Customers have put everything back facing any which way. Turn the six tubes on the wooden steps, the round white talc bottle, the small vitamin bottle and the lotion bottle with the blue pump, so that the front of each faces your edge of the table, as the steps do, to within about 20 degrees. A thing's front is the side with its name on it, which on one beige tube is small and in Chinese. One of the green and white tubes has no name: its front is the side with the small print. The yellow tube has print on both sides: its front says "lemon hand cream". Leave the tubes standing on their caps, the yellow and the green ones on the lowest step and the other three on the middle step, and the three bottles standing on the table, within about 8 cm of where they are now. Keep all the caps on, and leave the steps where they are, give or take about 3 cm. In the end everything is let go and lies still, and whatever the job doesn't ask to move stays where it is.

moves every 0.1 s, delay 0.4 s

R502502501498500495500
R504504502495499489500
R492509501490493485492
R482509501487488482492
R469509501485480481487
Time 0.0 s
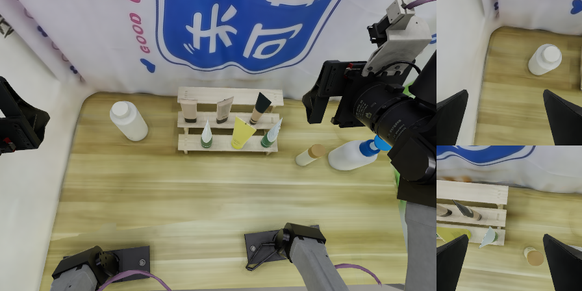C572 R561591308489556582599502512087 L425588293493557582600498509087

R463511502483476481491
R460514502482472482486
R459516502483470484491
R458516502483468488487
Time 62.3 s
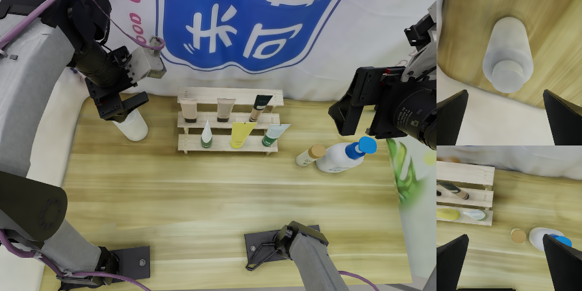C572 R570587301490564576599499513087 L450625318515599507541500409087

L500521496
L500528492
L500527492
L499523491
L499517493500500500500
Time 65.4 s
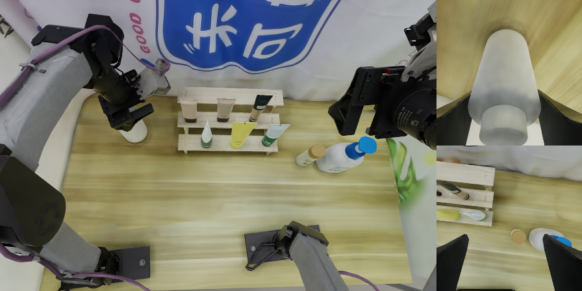C572 R570587301490563577599499514087 L451639316515599504545497411067

L490494488512436490490
L490495489512432487490
L490495494509430485490
L491496498507430483490
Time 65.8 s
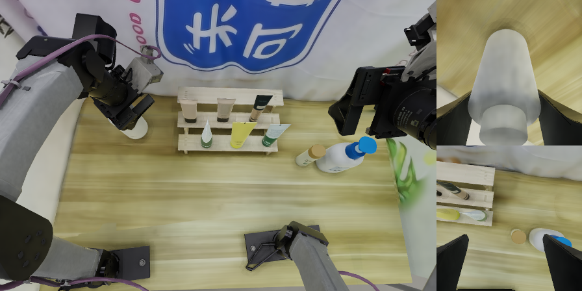C572 R570587301490563577599499514087 L451636315513597522573505432067

L491497508503429483490
L491498515500429484490
L491498518496431486490
L490498525493432488490
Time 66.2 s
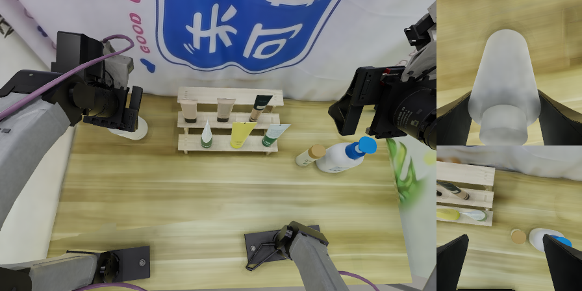C572 R570587301490563577599499514087 L450635311507592539599498488067

L490498528492439492490
L490499529492445496490
L490500526493456500490
L490501523494465502490
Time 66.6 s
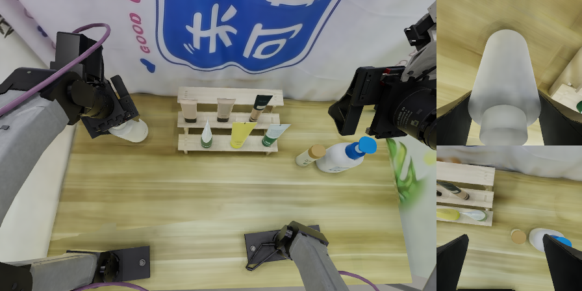C572 R570587301490563577599499514087 L450636311496595532584486552067

L490505519496476503490
L490508516498484503490
L490514509498490503490
L490518503498493503490
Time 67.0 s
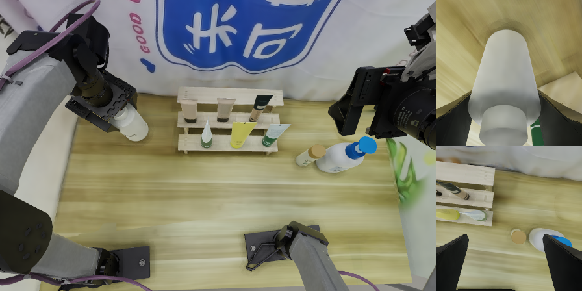C572 R570587301490563577599499514087 L450636315489599513549494587067

L494514502499497503490
L498511499499500502490
L498508500
L497506501
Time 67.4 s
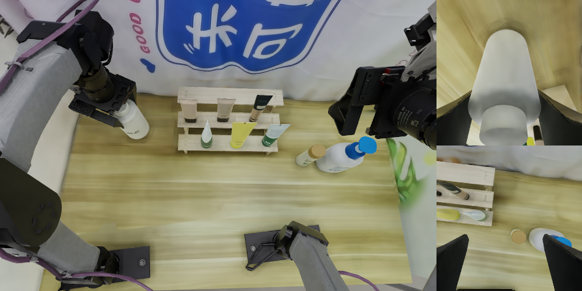C572 R570587301490563577599499514087 L450638317488599508535497593067

L496505501
L496505501
L496505501
L496505501
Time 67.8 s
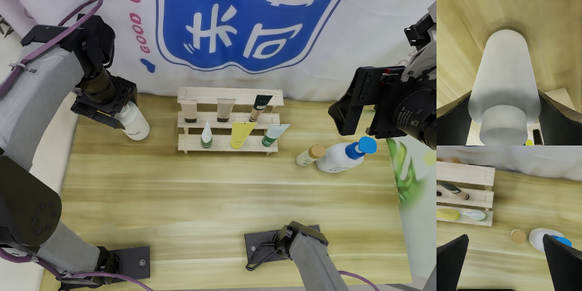C572 R570587301490563577599499514087 L450639317488599507534497594067

L496505500
L496504500
L496504500
L497503500
L498503500
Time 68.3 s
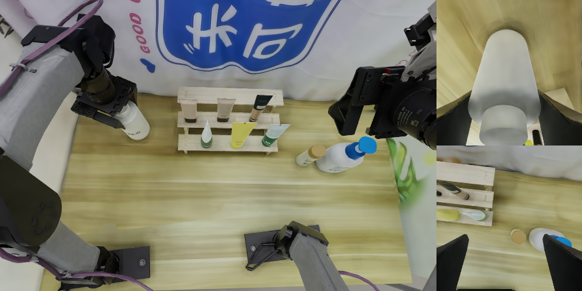C572 R570587301490563577599499514087 L450640317488599508534497594067

L499503500
L500503500
hold
hold
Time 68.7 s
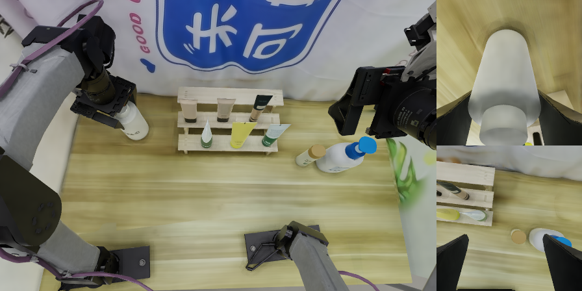C572 R570587301490563577599499514087 L449640317487599508534497594067

hold
hold
L500500500500500500519
L500500500500500500519
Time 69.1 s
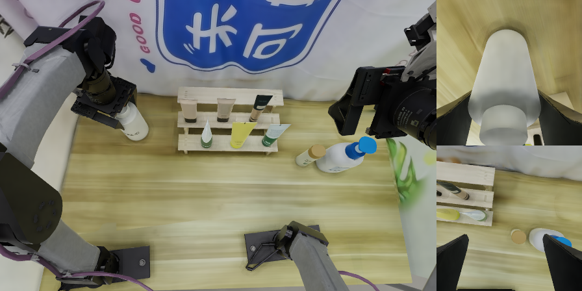C572 R570587301490563577599499514087 L449641317486599507534498594067

L500500500500500500516
hold
hold
hold
L500487502
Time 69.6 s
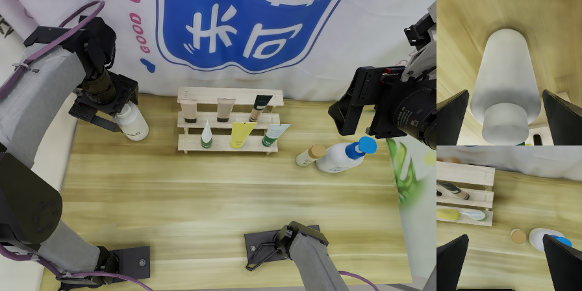C572 R570587301490563577599499514087 L449641317486599507534498594085

L500474505502500500500
L501461506503502500500
L501455505503505500500
L509450498504512501500
L517447493506518501500
L527462484505525502492
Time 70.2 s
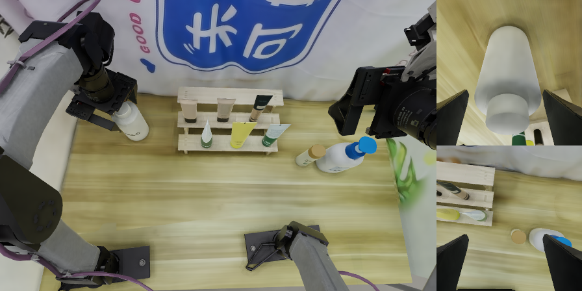C572 R570587301490563577599499514087 L449637317486599506534499594086

L531473478504530502492
L537477473504534503488
L540482468502537505493
L545480475504539506488
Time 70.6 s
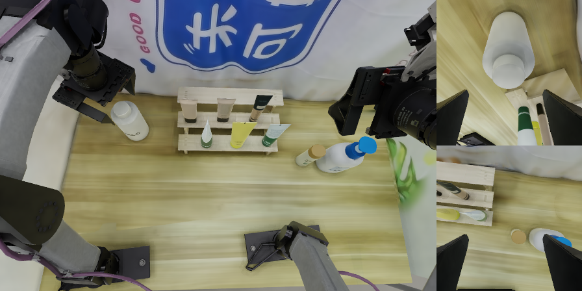C572 R570587301490563577599499514087 L452624315486599509545498589084

L548477482507540506492
L550485490506540507488
L553491497505540508493
L555495502504538509489
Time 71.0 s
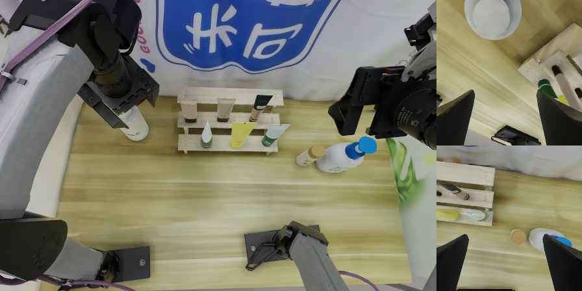C572 R570587301490563577599499514087 L466618308488598516573497568070

L556503504502536510493
L549504504502530509491
L542501505503525507495
L525502506502515505500
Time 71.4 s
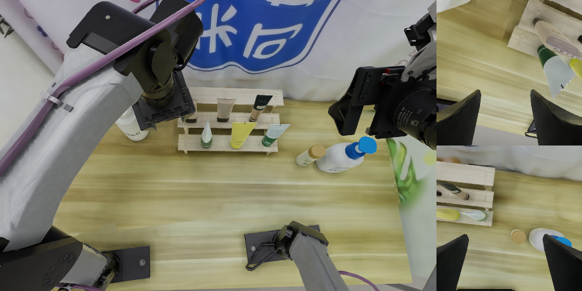C572 R570587301490563577599499514087 L485614303491596525595500531055

L513505506501508504500
L504504505500504503500
L501500503
L501497502
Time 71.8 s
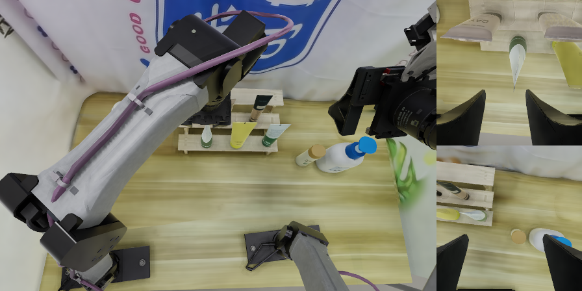C572 R570587301490563577599499514087 L502617304493595529600507500046

L501496502
L501496502
L501496501
L501498501
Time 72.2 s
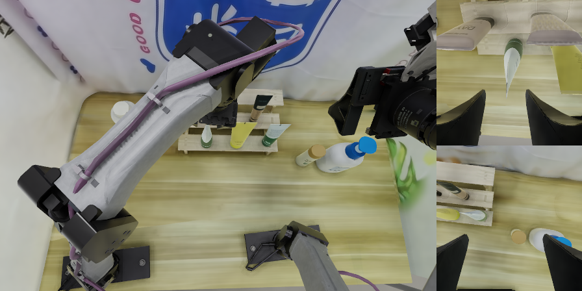C572 R570587301490563577599499514087 L504619305491595529599510495046

hold
hold
hold
L500505499501502499494
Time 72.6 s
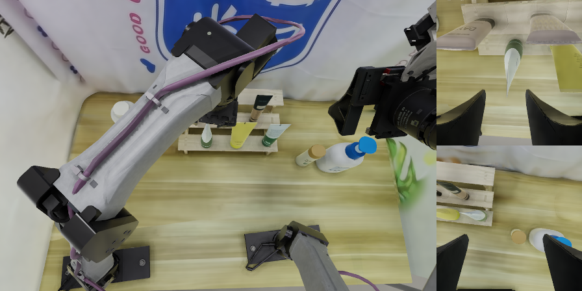C572 R570587301490563577599499514087 L504618305492595530599510495046

L499510497502504498494
L498520494501504499491
L496521490500503498494
L496517492500502499494
L495516493498501501500
L496508495499501500494
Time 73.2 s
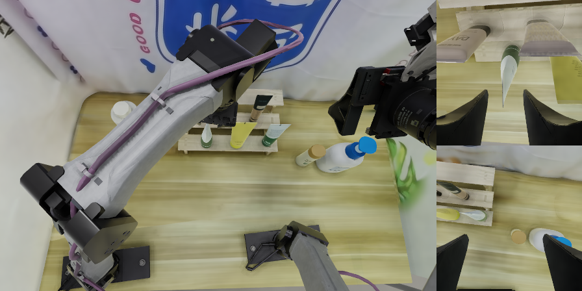C572 R570587301490563577599499514087 L505623307492595531599510492039

L497503496
L497501495
L497499495
L497498496
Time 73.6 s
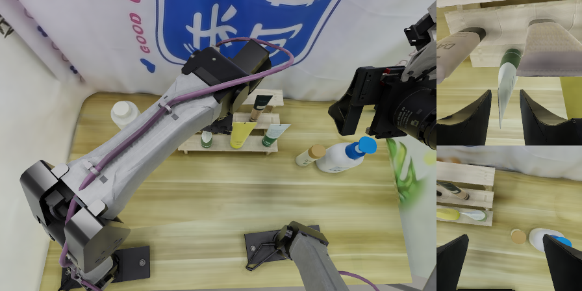C572 R570587301490563577599499514087 L504630306492595530599512490031

L498496496
L499494498501500498494
L500494499501499498494
L500497499
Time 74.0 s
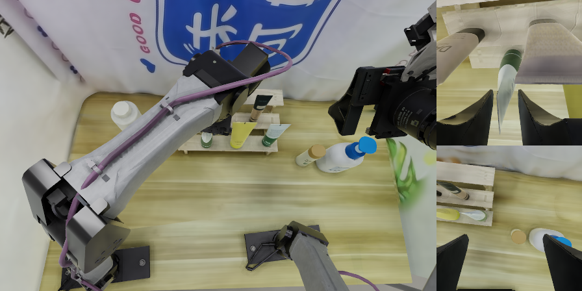C572 R570587301490563577599499514087 L504632305491595529599512490028

hold
hold
hold
L500501500500500500477
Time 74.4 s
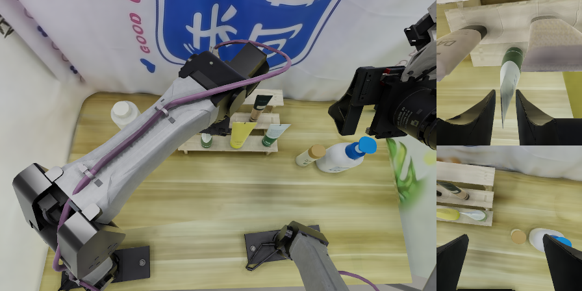C572 R570587301490563577599499514087 L503630305492595531599511490022

L500501500500500500477
L500501500500500500486
L500501500500500500486
L500501500500500500486
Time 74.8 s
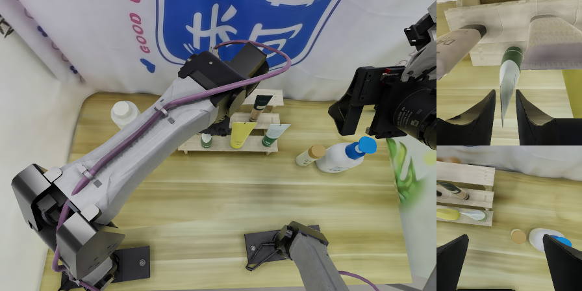C572 R570587301490563577599499514087 L503630305493595530599511490018

L501493502500502500490
L502486503501504499490
L503480502501513499490
L504476503501522499490
L502482503501534500490
L499488503500543500490
L500491503502552500490
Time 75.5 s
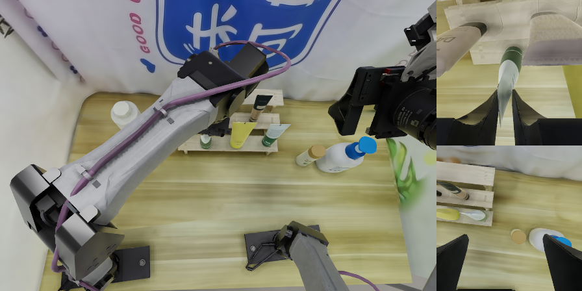C572 R570587301490563577599499514087 L503630304493595529599511488014

L498495501501558501490
L500496501502562501490
L502495501503564500490
L502494500503561500490
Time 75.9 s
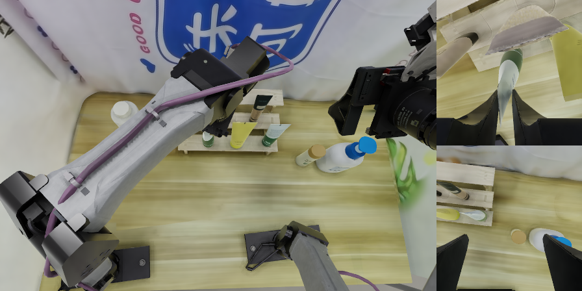C572 R570587301490563577599499514087 L505627304503595530590510458014

L501494499503558500490
L502495503503547499490
L503497506501538499490
L501504504499526500490
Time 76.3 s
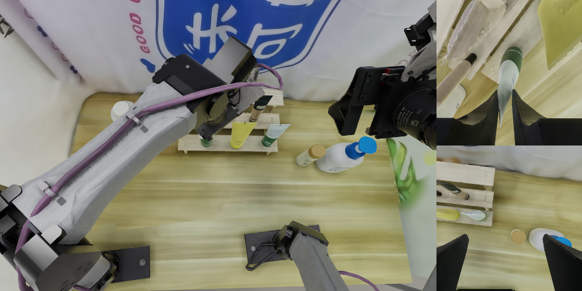C572 R570587301490563577599499514087 L504627304519595524553511416014

L502511502498517500490
L504512503499510499490
L503514502498506499490
L504510500498504499490
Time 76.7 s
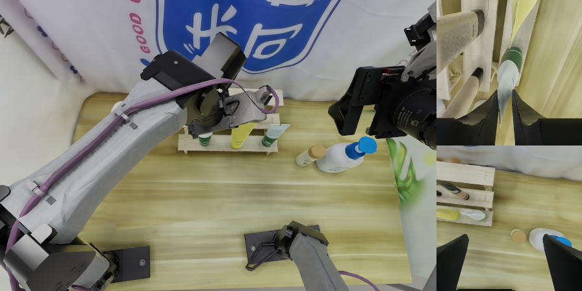C572 R570587301490563577599499514087 L503627304527595515513512401014

L506504498499504499490
L506503499499503499490
L505503499499503499490
L504503500
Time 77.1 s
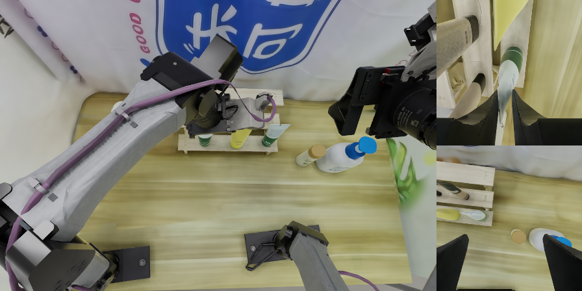C572 R570587301490563577599499514087 L503629304528595512503512401014

L504503500
L504502500
L504502500
L504502500
L503502500
L503502501
L502502501
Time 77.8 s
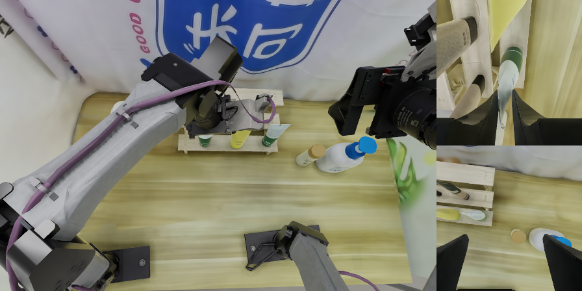C572 R570587301490563577599499514087 L503629304529595512501512401014

L501502501
L501501501
hold
hold
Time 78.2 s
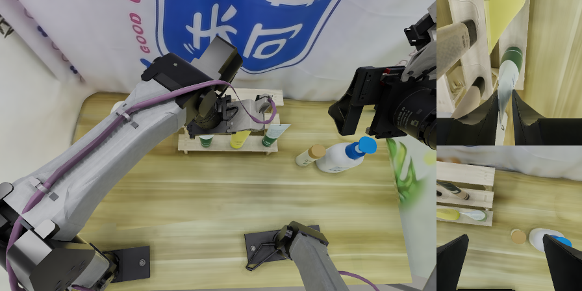C572 R570587301490563577599499514087 L504629304530595511500511401014

hold
L501499501
L501498501
L501498501
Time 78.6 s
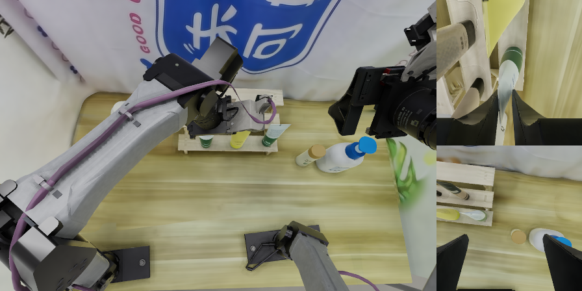C572 R570587301490563577599499514087 L504630304529595510500511401014

L501498501
L501498501501500500518
L501498501501500500518
L501498501501500500516
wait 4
L500490502501500499500
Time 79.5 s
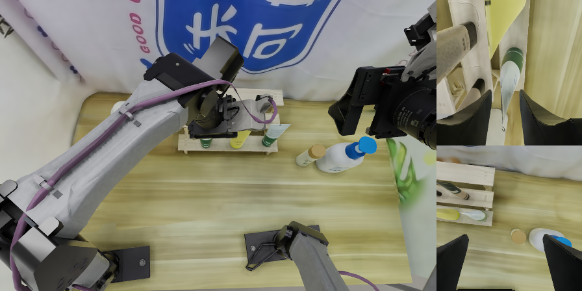C572 R570587301490563577599499514087 L504630304530595511500511401031

L501479504502500499500
L496464505506500499509
L491457506510500500509
L481456511516501499510
L474451516523501497505
L470458524516500501505
L463475527504498510500
